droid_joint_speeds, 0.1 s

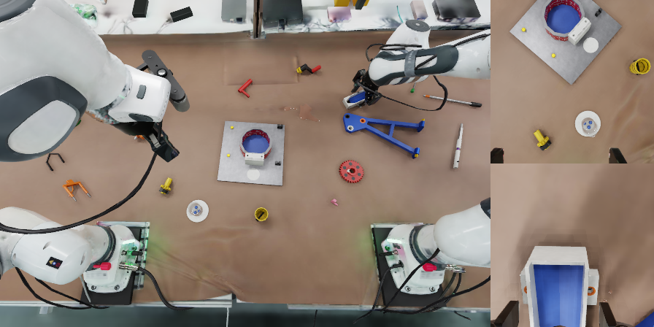R joints -6 30 13 -114 -4 143 77, 591 -434 29, -4 9 -99, -93 -37 0, 69. L joints -23 -43 -21 -132 -16 98 16, 220 220 436, 7 -9 -99, -81 -58 -1, 85. Camera -10 28 930, 33 2 -94, 0 -100 -3

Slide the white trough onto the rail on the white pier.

[0.00, 0.04, 0.00, 0.08, 0.01, -0.07, -0.01, 0.67, 0.00, 0.00, 0.00, 0.00, 0.00, 0.00, 0.00, 0.00]
